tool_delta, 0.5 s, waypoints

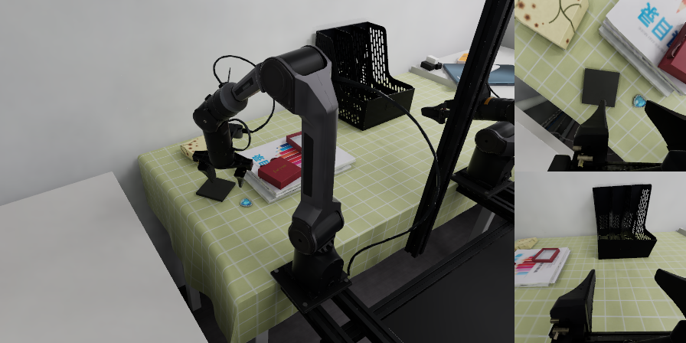R 508 477 973, -54 35 77, 83 5 56, 100. L -76 569 761, 8 97 24, 96 -1 -28, 66. Camera 631, 0 58 81, 100 0 0

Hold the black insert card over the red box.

R500500500 L495454506497511512534
